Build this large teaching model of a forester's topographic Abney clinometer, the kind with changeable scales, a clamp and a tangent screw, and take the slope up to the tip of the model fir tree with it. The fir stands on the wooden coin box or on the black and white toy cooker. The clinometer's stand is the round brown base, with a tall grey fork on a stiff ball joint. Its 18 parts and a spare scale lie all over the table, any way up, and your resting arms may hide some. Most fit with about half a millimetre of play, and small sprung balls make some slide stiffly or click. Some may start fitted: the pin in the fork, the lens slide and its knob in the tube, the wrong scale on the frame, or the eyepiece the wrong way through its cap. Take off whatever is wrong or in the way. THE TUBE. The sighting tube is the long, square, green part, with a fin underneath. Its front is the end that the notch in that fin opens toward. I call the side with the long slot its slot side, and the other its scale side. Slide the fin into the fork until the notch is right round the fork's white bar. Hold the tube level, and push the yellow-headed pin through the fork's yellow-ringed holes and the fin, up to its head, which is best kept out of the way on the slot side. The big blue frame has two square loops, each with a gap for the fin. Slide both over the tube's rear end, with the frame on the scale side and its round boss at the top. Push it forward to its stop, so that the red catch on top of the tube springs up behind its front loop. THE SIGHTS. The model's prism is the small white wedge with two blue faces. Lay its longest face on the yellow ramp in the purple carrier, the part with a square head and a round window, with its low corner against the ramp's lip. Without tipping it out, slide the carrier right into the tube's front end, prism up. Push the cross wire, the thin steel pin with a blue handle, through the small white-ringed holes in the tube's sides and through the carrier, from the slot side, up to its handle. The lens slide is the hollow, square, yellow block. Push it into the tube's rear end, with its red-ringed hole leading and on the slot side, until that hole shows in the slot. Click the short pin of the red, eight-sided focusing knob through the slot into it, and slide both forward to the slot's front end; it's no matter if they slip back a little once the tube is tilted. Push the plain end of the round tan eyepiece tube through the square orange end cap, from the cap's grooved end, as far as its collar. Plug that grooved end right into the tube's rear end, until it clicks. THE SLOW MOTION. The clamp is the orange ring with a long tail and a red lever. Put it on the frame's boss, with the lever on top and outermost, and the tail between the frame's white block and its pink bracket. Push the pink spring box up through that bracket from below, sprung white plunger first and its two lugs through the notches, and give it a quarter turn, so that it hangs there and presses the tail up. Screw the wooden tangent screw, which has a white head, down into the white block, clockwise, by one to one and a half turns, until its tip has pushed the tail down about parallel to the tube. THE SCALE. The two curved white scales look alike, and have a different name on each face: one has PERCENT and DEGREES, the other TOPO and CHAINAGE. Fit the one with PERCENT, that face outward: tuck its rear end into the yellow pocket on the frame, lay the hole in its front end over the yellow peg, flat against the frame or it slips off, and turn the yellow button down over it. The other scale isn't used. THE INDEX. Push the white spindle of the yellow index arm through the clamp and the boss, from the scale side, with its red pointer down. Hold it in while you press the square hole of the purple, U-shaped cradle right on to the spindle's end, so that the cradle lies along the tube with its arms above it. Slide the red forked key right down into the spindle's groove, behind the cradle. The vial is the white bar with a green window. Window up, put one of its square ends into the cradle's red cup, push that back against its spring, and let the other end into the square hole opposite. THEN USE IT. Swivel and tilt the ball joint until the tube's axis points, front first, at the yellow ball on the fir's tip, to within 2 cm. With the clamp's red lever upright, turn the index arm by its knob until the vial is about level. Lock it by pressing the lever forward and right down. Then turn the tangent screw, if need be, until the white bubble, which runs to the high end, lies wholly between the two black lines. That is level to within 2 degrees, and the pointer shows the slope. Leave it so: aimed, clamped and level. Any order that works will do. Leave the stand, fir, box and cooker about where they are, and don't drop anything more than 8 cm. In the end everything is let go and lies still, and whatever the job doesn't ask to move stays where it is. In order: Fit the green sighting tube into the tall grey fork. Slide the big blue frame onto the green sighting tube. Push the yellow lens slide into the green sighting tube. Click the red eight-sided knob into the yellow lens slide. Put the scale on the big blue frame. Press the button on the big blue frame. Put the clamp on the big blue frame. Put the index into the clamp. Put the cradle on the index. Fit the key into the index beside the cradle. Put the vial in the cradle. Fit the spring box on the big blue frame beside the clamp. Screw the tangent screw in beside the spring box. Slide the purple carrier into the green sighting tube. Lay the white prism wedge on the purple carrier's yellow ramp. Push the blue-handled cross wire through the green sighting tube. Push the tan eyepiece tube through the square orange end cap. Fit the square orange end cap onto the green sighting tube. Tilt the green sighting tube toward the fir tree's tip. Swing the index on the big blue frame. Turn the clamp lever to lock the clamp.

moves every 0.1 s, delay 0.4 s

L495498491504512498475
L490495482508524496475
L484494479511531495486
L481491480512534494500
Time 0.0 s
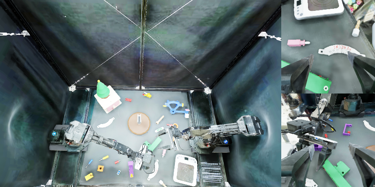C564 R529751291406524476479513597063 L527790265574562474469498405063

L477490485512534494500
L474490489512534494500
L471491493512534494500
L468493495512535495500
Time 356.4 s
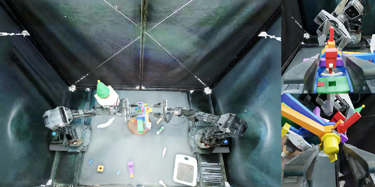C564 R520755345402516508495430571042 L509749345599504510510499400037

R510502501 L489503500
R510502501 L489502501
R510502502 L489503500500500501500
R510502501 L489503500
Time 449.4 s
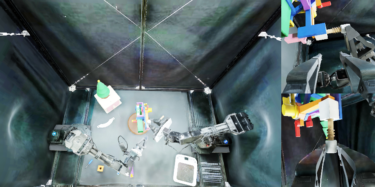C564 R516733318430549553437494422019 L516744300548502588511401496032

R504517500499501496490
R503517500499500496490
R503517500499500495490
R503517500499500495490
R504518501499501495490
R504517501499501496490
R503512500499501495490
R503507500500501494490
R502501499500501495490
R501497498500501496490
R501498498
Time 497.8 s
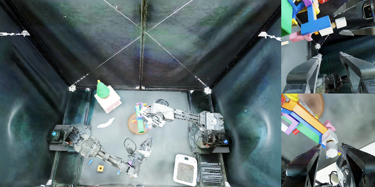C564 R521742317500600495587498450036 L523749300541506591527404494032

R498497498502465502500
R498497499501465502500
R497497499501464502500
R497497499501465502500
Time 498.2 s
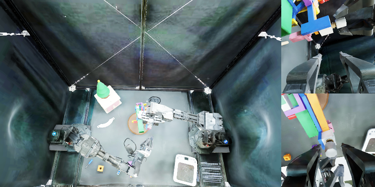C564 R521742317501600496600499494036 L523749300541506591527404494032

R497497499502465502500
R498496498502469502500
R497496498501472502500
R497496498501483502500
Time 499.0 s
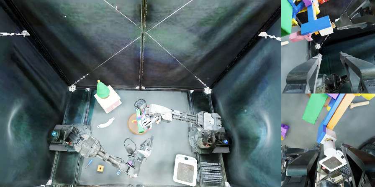C564 R521742317502600497574500567036 L523749300541506591527404494032

R498496499500499502494
R498497499
R499497499
R499497499
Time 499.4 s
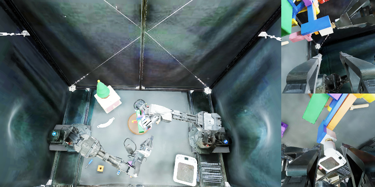C564 R521742318502600497574500568034 L523749300541506591527404494032

hold
R500499499500500500488
R500499499500500500488
R500500499500500500493
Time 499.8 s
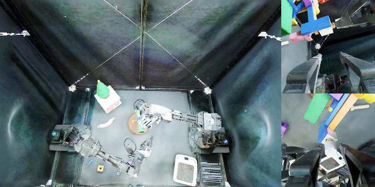C564 R521742317501600497573501568031 L523749300541506591527404494032

hold
hold
hold
R500500500500500500481
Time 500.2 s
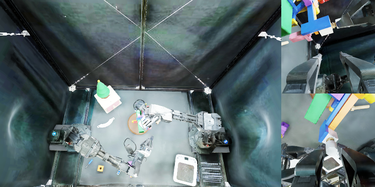C564 R520742317501600497573501568020 L523749300541506591527404494032

R500500500500500500481
R500500500500500500482
R500500501500500500482
R500500500500500500482
hold
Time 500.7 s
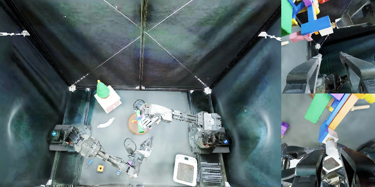C564 R520742317501600497573501568019 L523749300541506591527404494032

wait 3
R500500501500514500490
R500500501500528499490
R501501500499542499490
R500501499498550499490
R501501500498554499490
R501501501498554499490
R501501501498554499490
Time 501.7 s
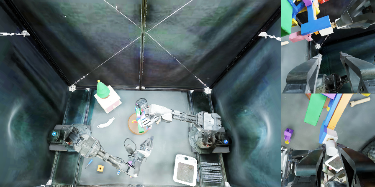C564 R520742317501600497590501543019 L523749300541506591527404494032

R501501501498555499490
R502500501499551500490
R502501501499547500490
R502501501499539500490
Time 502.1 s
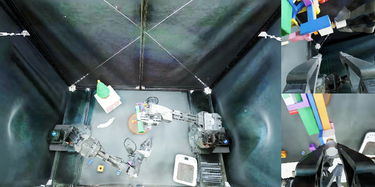C564 R520742316500600496597499474019 L523749300541506591527404494032

R501501501499532500490
R502501501499518499490
R502501501499508500490
R502501502
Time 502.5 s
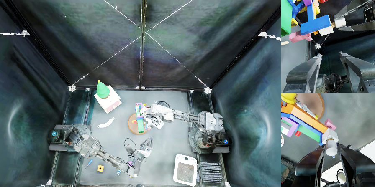C564 R520742316498600496564498423019 L523749300541506591527404494032

R502501501
R502501501
R502501501
R502501501
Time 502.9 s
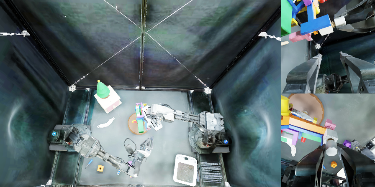C564 R519742316498600496552498414019 L523749300541506591527404494032

R501501501
hold
R501501501
hold
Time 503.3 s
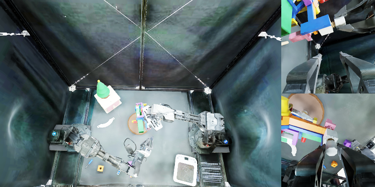C564 R519742316497600496551498414019 L523749300541506591527404494032

hold
R501501501500500499518 L512497494502506502500
R500501501501500499518 L523495488504513503500
R501490501500500500514 L536490476506522504528
R500480500 L544485469508528505528
R499473500 L545482459511531506516
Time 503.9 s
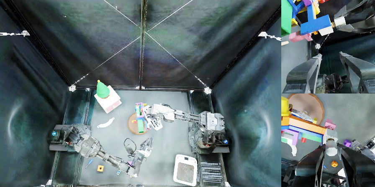C564 R520742316497600496550498414021 L523748300542505591528404493032

R498473500 L542478454513532505500
R497484500 L536477448515533505500
R497494500 L531476443516534505500
R497501500 L523478440517533505500
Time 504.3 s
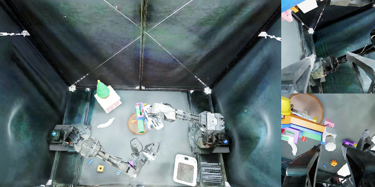C564 R521736316497600496550498414035 L538747290568502574531408475059

R497502500 L518482440519532505500
R497502501 L510486440520531505500
R497502501 L504489439521531506500
R497501500 L497495441522530506500
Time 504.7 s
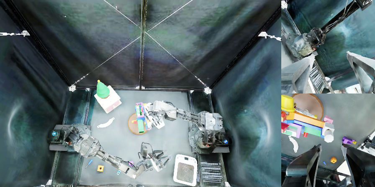C564 R521732316497600496550498414035 L551743271591499540522418447060

L492497442523530506500
L485502447523529506500
L481505450523528506500
L476509454524528506500
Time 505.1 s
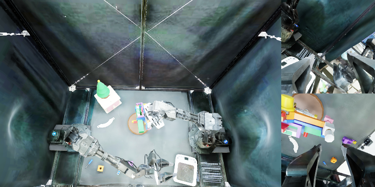C564 R520732316497600496550498414035 L555743250600502503504437423060

L472512459524528506500
L468516464525527506500
L465518470525526507500
L463520479525525507500
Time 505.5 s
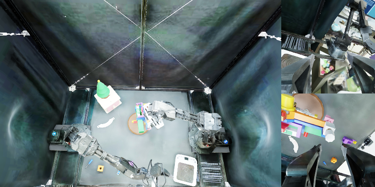C564 R520732316497600496550498414035 L550749232594517471479462410060

L461522485527524507500
L459523492527524507500
L458523496526524508500
L457521505526524509500
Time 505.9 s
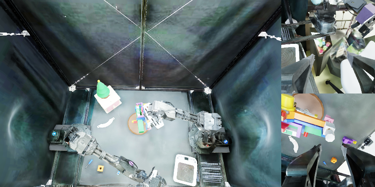C564 R520732316497600496550498414035 L540760221578538450451487414060

L456522511526523510500
L457518519526522510500
L457517524526521510500
L457512531527520511500
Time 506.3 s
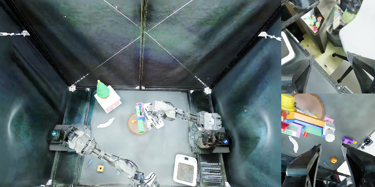C564 R520732316497600496550498414035 L526772220555565447427508433060

L456511537527520512500
L458506541527519513500
L459502544526517514500
L464497541522513513500
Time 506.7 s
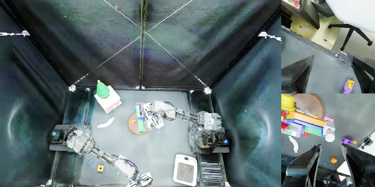C564 R520732316497600496550498414035 L511782230532587462410516460060

L469493537520511511500
L475491529515508509500
L478491523512507508500
L485492512507504505500
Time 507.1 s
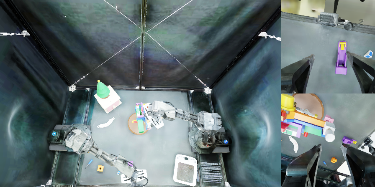C564 R520732316497600496550498414035 L498785246510599489401508486060

L491493503502501502500
L494494497
L496494495
L496495495
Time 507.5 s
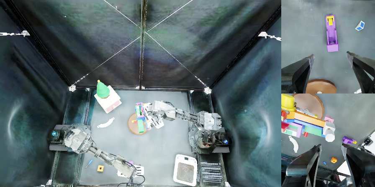C564 R520732316497600496550498414035 L492784256500600506400500496060

L496495496
L496497496
L497498497
hold
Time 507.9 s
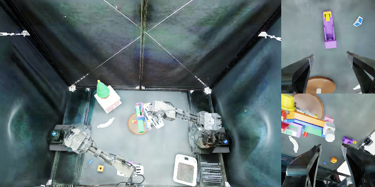C564 R520732316497600496550498414035 L491784256500600507400500496060

hold
hold
hold
hold
